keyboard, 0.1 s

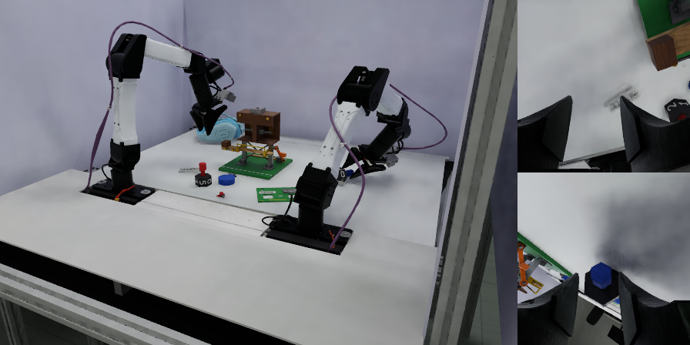R 303 483 1280, -46 83 31, 39 51 -77, 43. L -189 386 1444, 23 94 23, 63 4 -78, 52. Camera 513, 0 36 93, 100 0 0

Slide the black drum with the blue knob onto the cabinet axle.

R> x1
